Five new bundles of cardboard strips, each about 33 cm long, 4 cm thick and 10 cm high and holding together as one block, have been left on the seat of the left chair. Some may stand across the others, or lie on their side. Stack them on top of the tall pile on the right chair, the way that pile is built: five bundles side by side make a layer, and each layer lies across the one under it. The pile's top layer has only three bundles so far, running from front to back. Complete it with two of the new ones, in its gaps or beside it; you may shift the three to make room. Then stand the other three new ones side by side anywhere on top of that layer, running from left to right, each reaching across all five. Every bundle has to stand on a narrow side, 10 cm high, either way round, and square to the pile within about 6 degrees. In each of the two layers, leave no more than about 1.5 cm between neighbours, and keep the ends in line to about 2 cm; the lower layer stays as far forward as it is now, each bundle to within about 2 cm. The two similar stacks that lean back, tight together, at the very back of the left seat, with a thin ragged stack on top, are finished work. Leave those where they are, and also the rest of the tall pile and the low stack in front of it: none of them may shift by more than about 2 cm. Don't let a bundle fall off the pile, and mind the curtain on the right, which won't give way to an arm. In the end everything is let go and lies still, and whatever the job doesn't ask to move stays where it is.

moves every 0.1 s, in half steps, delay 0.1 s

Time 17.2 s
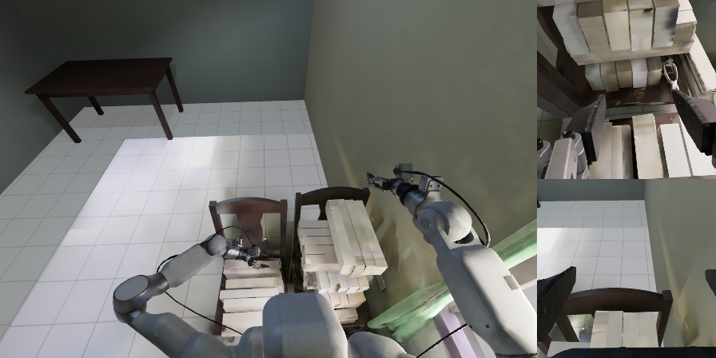C548 R597652391497544590600501503101e612637234 L496791368575566502502501400054e384708302

L440626488498496502500e497554486
L440626488e499558486
L440624488
L443618491
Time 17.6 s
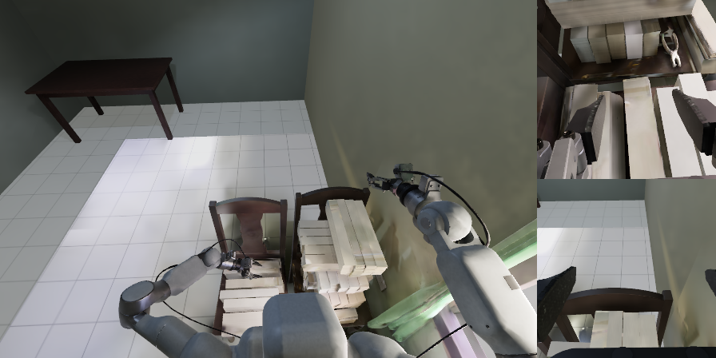C548 R597652391497544590600501503101e612637234 L485816365575566502502501400054e384717301

L447612490499496504500
L458584494
L469560496e507536494
L482530502e502524491
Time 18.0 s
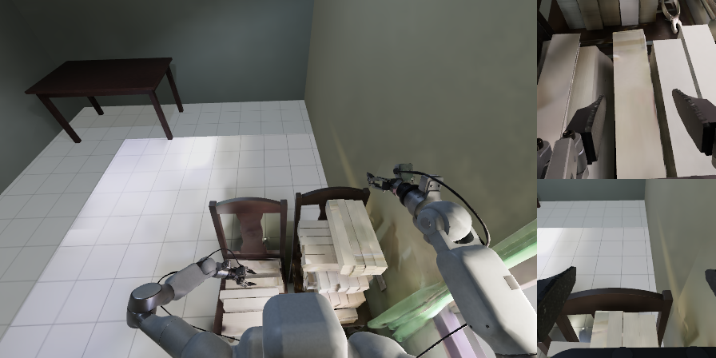C548 R597652391497544590600501503101e612637234 L477835362574567503504500400054e387724302

L491510504
L497498507
L497498505
L497498505
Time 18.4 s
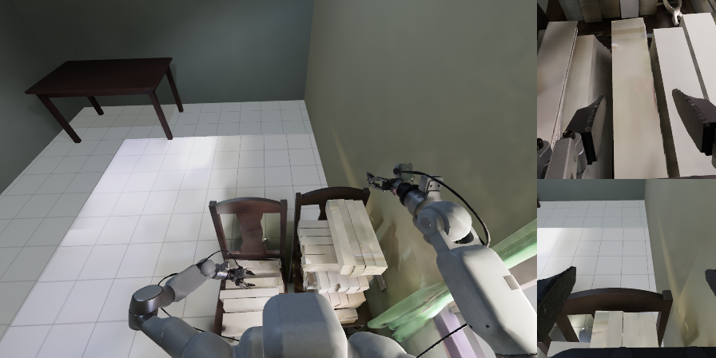C548 R597652391497544590600501503101e612637234 L476837362574567503504500400054e387727301

L497498505
L496500503
L496500503
L496500503
hold
L496522503499500504500
L496544503500500508500
L502558498499500506500
L501560494497500507500
L499550494
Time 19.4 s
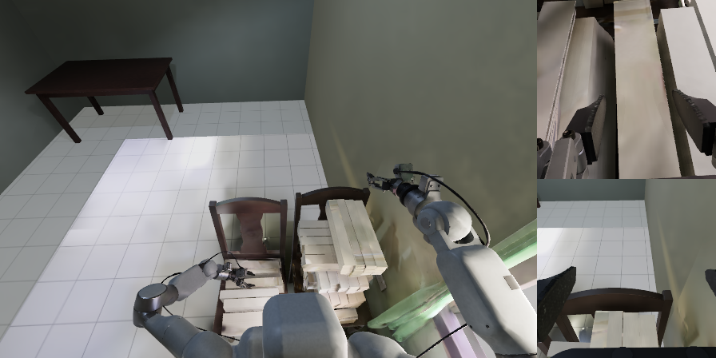C548 R597652391497544590600501503101e612637234 L475845364571570504504501400054e389730303

L499536496
L499532496e510528500
L501532496e512528500
L504518497500500498460
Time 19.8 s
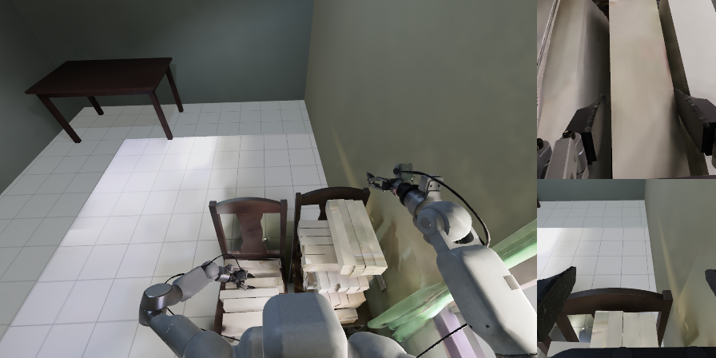C548 R597652391497544590600501503101e612637234 L475852363570571503504500400054e392734305

L503508495500502498460
L502504498500500500460
L500504500500500500462
L500504502500500500462
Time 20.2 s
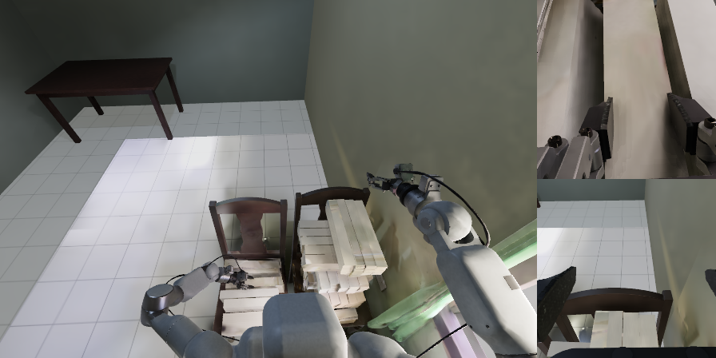C548 R597652391497544590600501503101e612637234 L475853363571571503504500400039e392735305

L500504502500498500462
L500480502
L501456504
L501412506
